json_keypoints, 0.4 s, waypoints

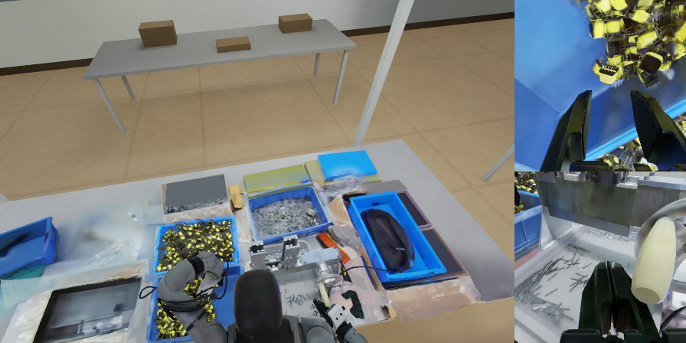R 118 -193 121, 82 53 -21, 55 -84 0, 0. L 244 182 83, 12 19 -98, 48 85 22, 34. Camera -120 5 1100, 67 -3 -74, -8 -100 -3
{"right": {"points": [19.3, -256.9, 145.9, 112.1, -184.3, 120.8, 123.0, -201.1, 120.8]}, "left": {"points": [229.4, 159.8, 200.0, 256.5, 205.0, 88.9, 230.7, 159.2, 77.0]}}

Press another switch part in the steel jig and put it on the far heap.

{"right": {"points": [19.1, -257.4, 145.0, 112.1, -185.1, 120.1, 123.0, -201.9, 120.0]}, "left": {"points": [231.3, 161.2, 182.4, 258.7, 206.9, 71.4, 232.1, 160.3, 59.3]}}
